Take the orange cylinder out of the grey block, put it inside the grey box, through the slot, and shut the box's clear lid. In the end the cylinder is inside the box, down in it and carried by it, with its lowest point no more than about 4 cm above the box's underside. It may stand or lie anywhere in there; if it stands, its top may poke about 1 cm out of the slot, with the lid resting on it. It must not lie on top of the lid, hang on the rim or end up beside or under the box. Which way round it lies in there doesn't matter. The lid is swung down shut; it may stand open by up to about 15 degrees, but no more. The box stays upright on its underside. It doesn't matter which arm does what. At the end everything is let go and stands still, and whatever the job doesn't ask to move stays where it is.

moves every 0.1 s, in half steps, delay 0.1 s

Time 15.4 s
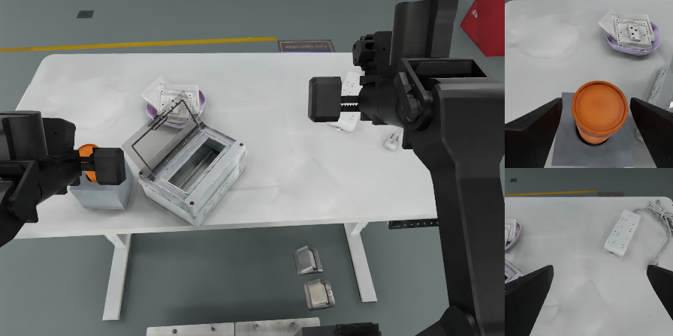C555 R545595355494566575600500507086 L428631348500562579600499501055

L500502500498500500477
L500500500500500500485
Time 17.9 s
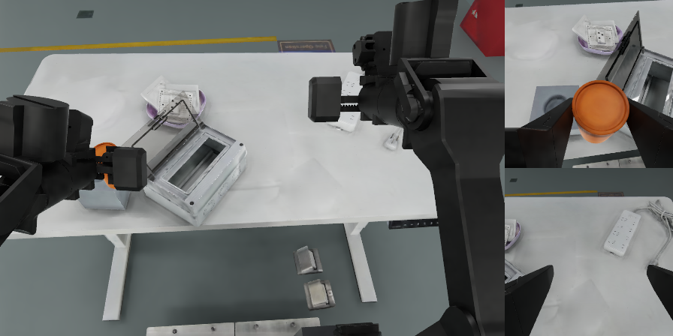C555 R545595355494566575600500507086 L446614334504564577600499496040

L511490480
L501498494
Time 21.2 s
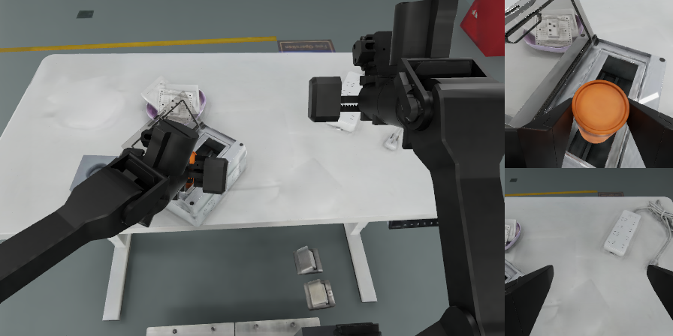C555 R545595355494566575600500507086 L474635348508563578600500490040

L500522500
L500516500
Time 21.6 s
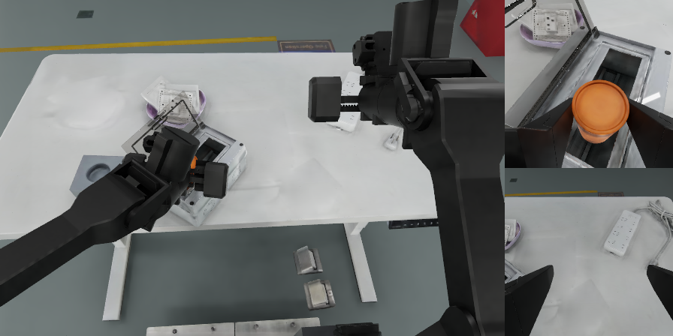C555 R545595355494566575600500507086 L474639348508562578600500490040

L500510500
L500506500500502500516
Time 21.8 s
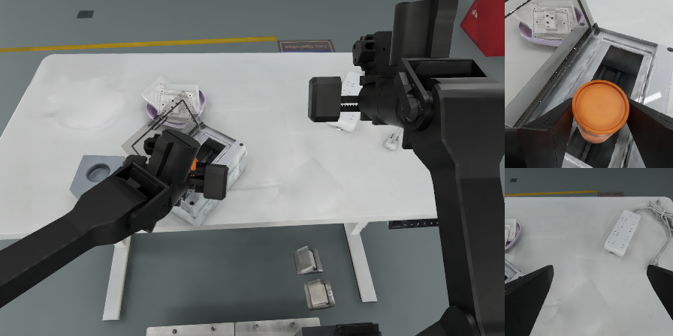C555 R545595355494566575600500507086 L474640348508562578600500490040

L500504498500502500516
L500502498500500500514
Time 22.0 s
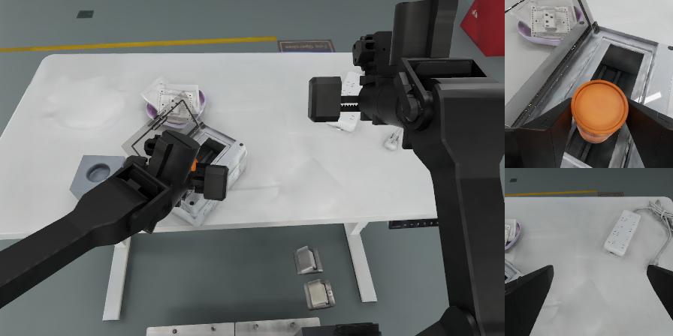C555 R545595355494566575600500507086 L474640348508562578599499490050

hold
hold
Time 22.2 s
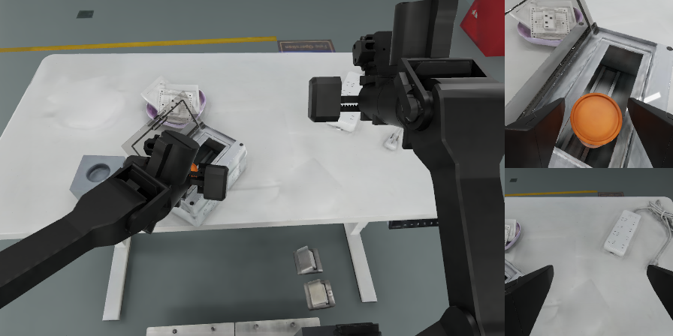C555 R545595355494566575600500507086 L474640348509562578599499489057

hold
L500488500
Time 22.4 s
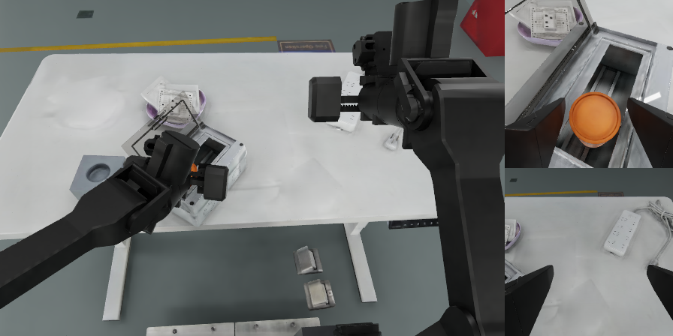C555 R545595355494566575600500507086 L474640348508562578599500490057

L500476498
L500480498
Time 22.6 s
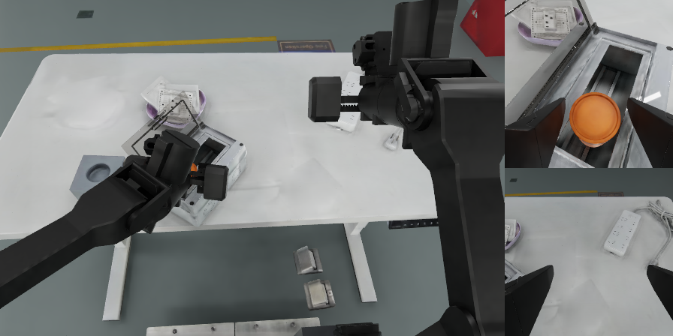C555 R545595355494566575600500507086 L474639348508563578599500490057

L498482498
L499476494
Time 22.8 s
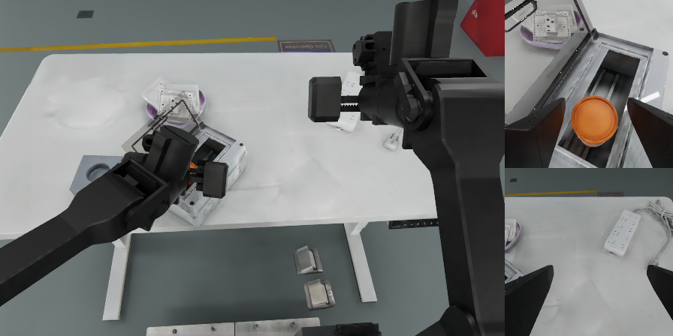C555 R545595355494566575600500507086 L474637348508563578599500489057

L499470492
L499468494
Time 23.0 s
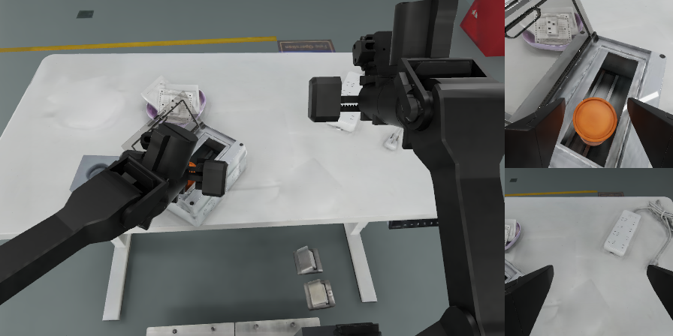C555 R545595355494566575600500507086 L474635347508563578599500489057

L499472494
L501482496
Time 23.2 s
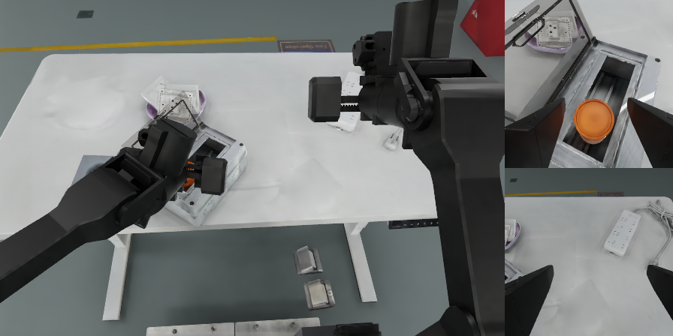C555 R545595355494566575600500507086 L474632346508563578599500489057

L500494500
hold
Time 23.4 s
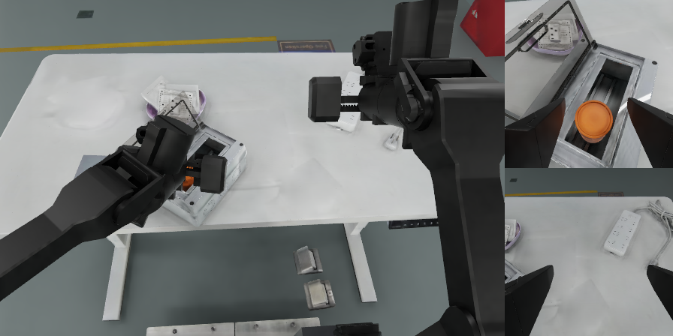C555 R545595355494566575600500507086 L474631346508562578599500489057

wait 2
L493490505
L474464520498506500500
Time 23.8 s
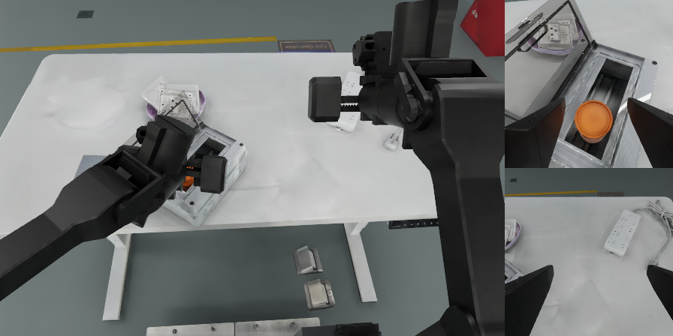C555 R545595355494566575600500507086 L474630346508562578599500490057

L447432536496510499500
L427410539496512499500
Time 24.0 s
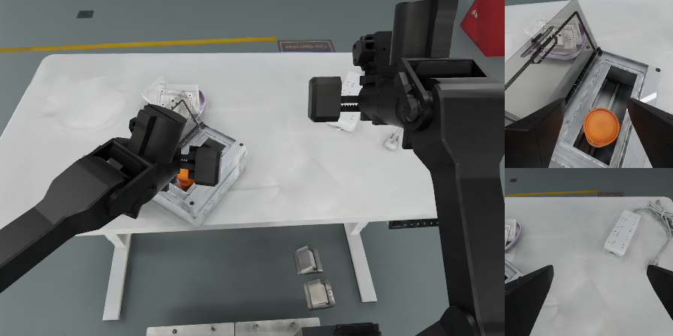C555 R545595355494566575600500507086 L470626349510563577599499488057

L420406529498512500500
L428416519502512500500
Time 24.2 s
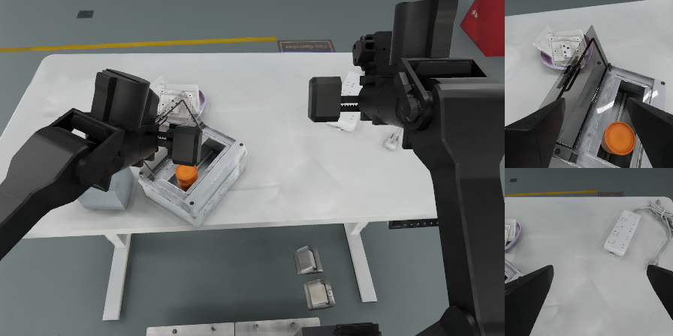C555 R545595355494566575600500507086 L463617353513564576599499484057

L452446508502510500500
L480478501
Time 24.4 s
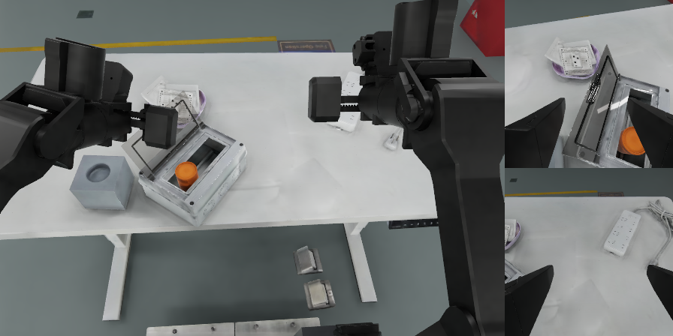C555 R545595355494566575600500507086 L456609354516564575598499480057

L496498499
hold
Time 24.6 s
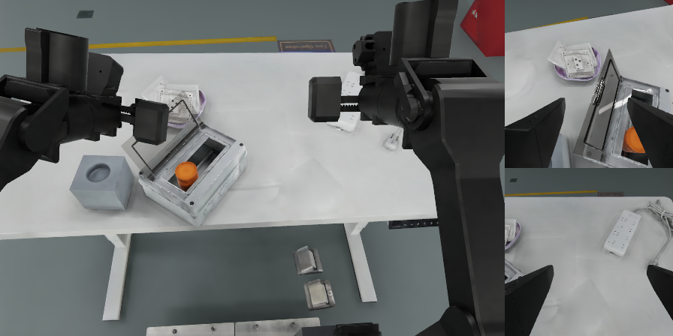C555 R545595355494566575600500507086 L454607354517564575598499478057

hold
hold
L491510505500498500460
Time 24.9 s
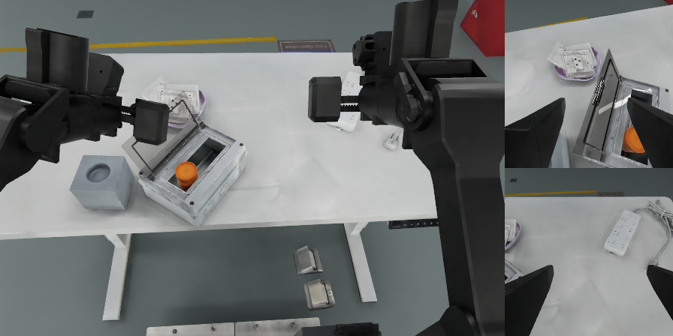C555 R545595355494566575600500507086 L454607354517564575598499478057

L486518510500500500460
L486518510500500500460
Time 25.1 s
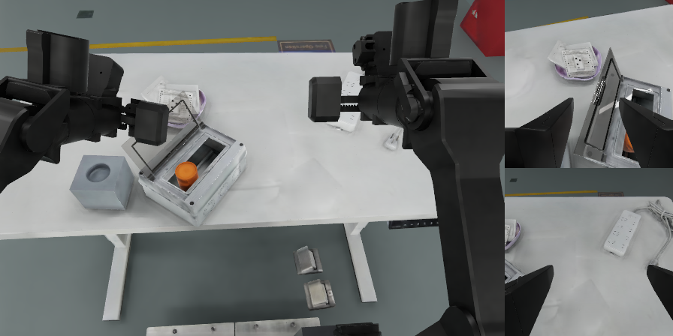C555 R545595355494566575600500507086 L454609355517564575598499479031

L489516508500500500480
L487518508
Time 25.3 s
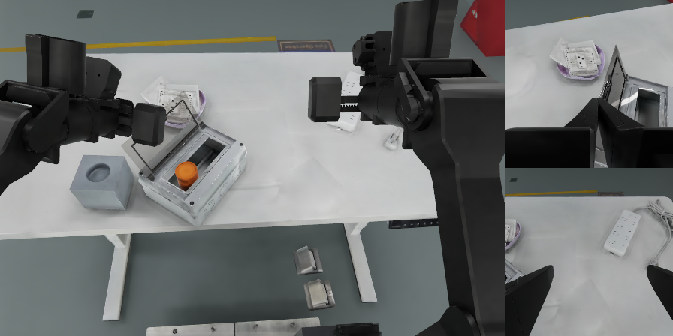C555 R545595355494566575600500507086 L452611356517564575598499479000

L487516508
L487516508
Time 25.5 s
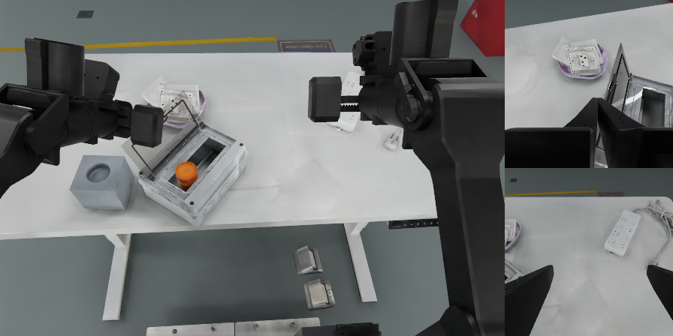C555 R545595355494566575600500507086 L451612357516564575598499480000

L484518510
L487516508
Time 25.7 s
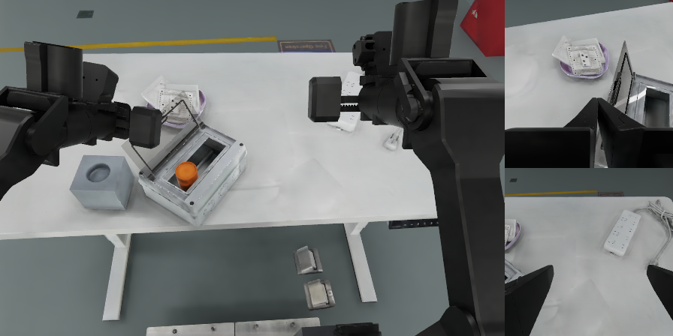C555 R545595355494566575600500507086 L449614358517564575598499479000

L489516506
L486520510
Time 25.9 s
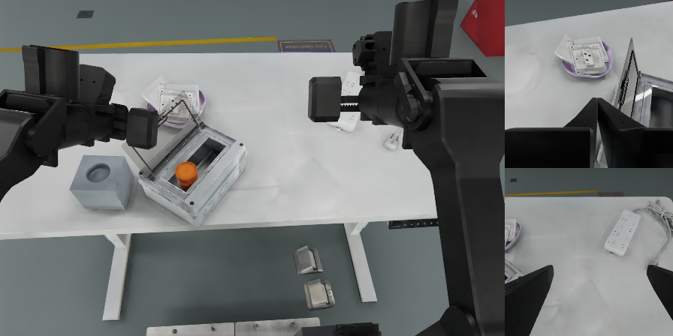C555 R545595355494566575600500507086 L448616358517564575598499480000

L484518510
L487514508
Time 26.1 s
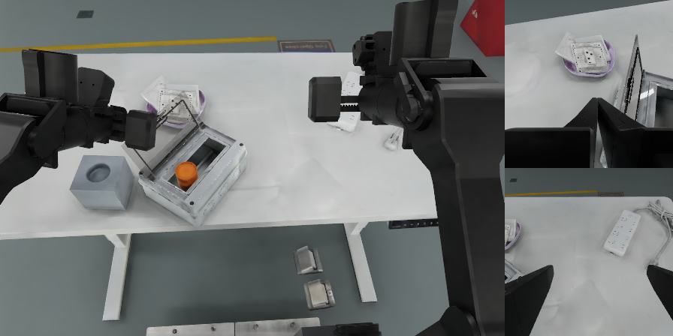C555 R545595355494566575600500507086 L446618359516564575598499480000

L486518510
L487518508
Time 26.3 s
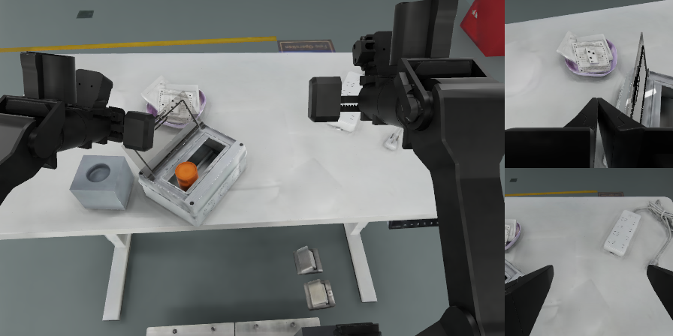C555 R545595355494566575600500507086 L445619360517564575598499479000

L489522508
L489522508
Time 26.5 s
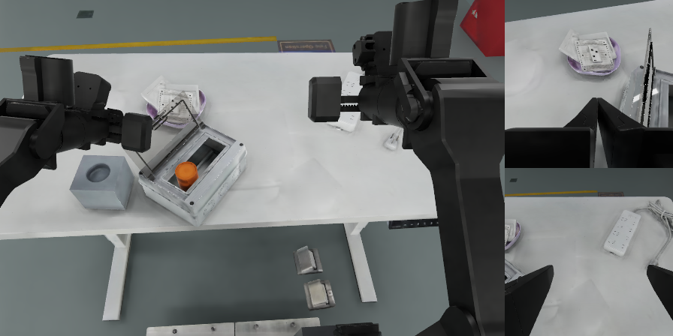C555 R545595355494566575600500507086 L443621361517564575598499480000

L493516505
L507506495
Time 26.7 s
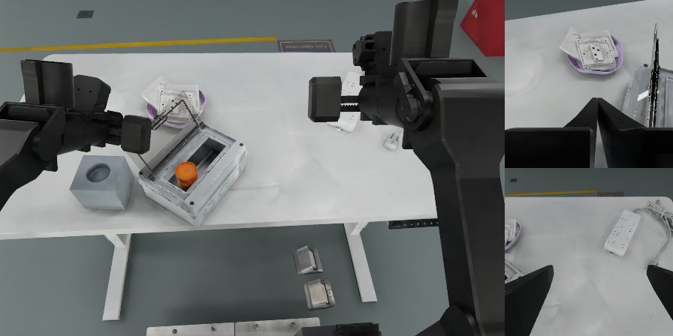C555 R545595355494566575600500507086 L443623362517564575598499480000

L518498489
L525496486
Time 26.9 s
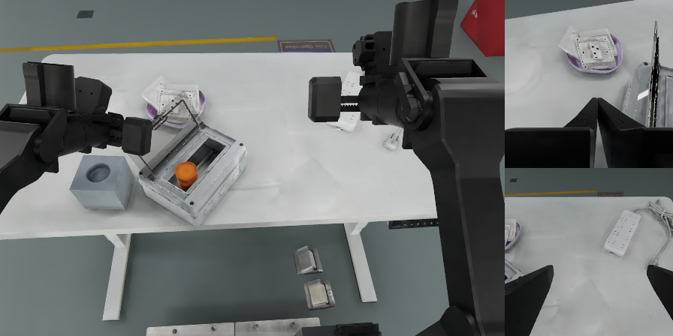C555 R545595355494566575600500507086 L444624361517564575598499479000

L525496486
L514498490
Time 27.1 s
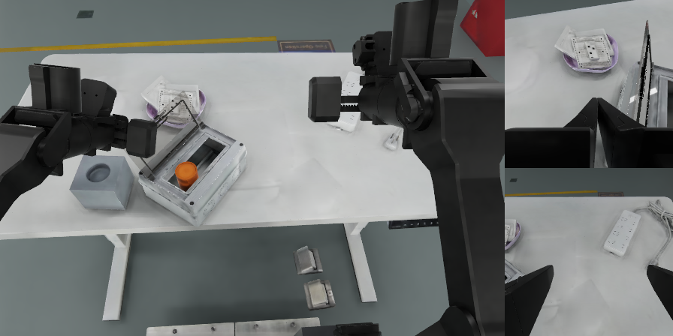C555 R545595355494566575600500507086 L446624360517564575598499479000

L514496488
L518494487
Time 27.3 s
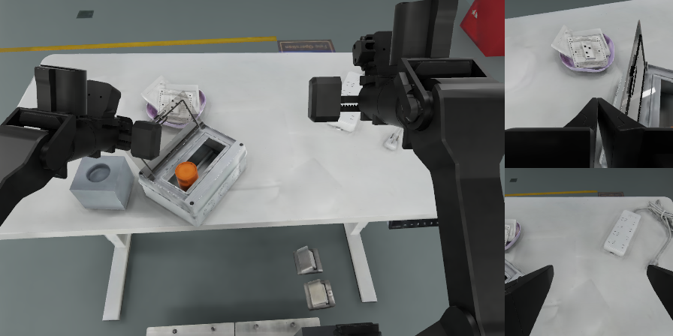C555 R545595355494566575600500507086 L448623359517564575598499479000

L520494487
L520496487
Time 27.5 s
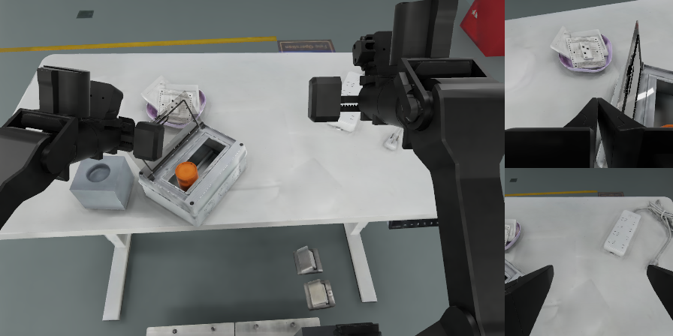C555 R545595355494566575600500507086 L449622357516563576598499479000

L525496486
L520498487
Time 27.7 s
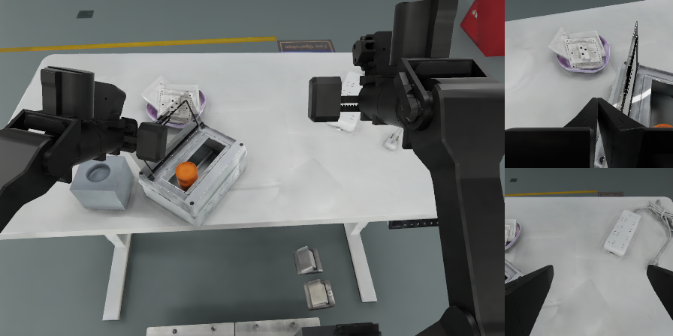C555 R545595355494566575600500507086 L451621356516563576598499479000

L520502487
L523502485
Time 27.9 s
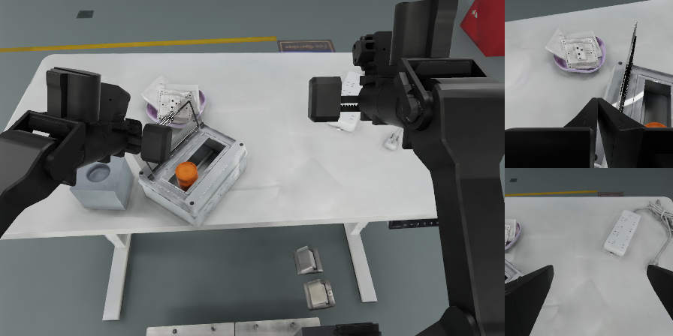C555 R545595355494566575600500507086 L453620355516562576598499479000

L520504487
L520506487
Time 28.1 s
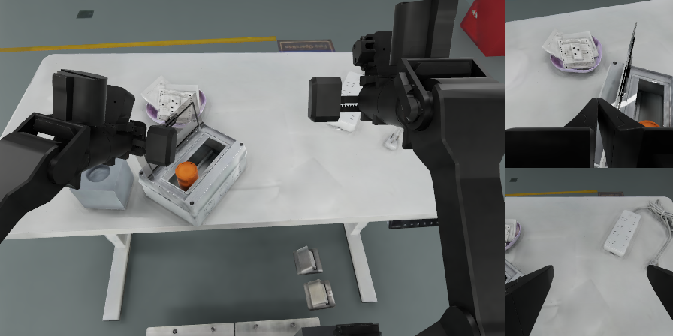C555 R545595355494566575600500507086 L456620354517562576598499479000

L523508485
L518504487
